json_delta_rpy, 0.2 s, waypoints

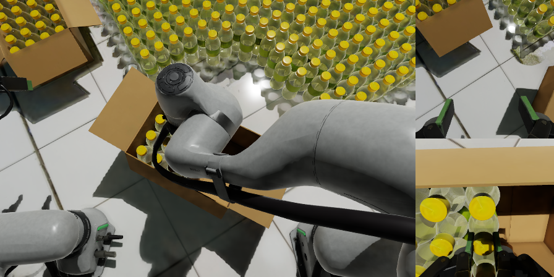R 288 30 168, 0 0 -100, -45 -89 0, 30. L 343 445 370, 44 -2 -90, 3 -100 4, 90. Camera 57 -47 925, 28 3 -96, 2 -100 -3

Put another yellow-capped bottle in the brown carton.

{"right": {"rotation": {"roll": 0.0, "pitch": -0.1, "yaw": 0.1}, "grip": 0.50}}
